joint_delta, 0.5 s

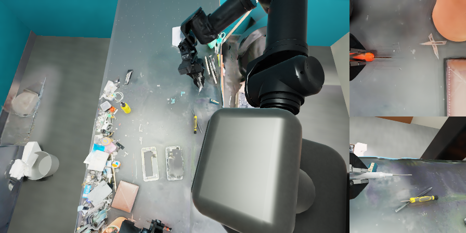R joints 65 -96 -19 -100 -26 -7 73, 175 -399 130, -54 40 -74, 84 22 -50, 9. L joints -41 78 -95 -125 117 22 52, 180 282 36, 1 0 -100, -1 -100 0, 12. Camera 178 26 897, 9 -28 -96, -95 -30 0

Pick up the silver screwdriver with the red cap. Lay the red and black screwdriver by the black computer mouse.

R528449488483422530491491 L512485494519490489492488
